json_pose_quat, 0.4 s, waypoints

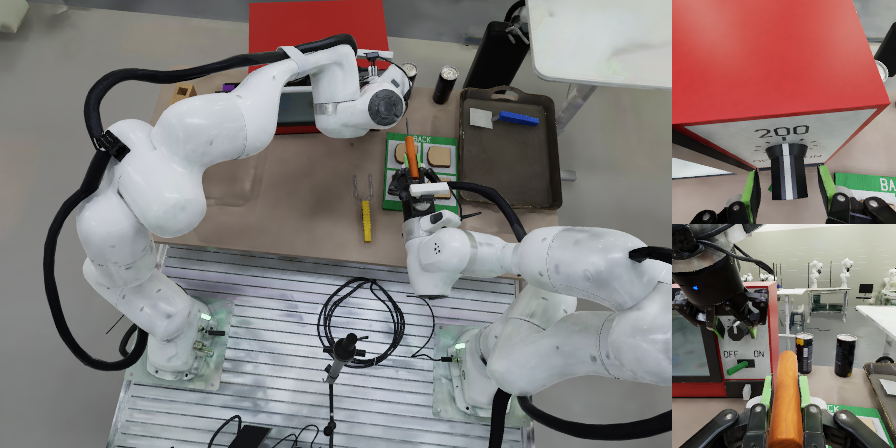R 398 -149 187, 99 17 0, 17 -99 0, 24. L 561 -22 186, 63 11 -77, 17 -99 0, 53. Camera -209 -9 1170, 39 3 -92, 11 -99 2
{"right": {"position": [0.398, -0.149, 0.187], "rotation": [0.060, -0.705, -0.058, -0.704], "gripper": 0.024}, "left": {"position": [0.561, -0.022, 0.186], "rotation": [0.029, -0.937, -0.081, -0.338], "gripper": 0.053}}

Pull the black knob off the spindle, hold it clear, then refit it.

{"right": {"gripper": 0.000}, "left": {"position": [0.563, -0.022, 0.186], "rotation": [0.029, -0.935, -0.081, -0.343], "gripper": 0.000}}
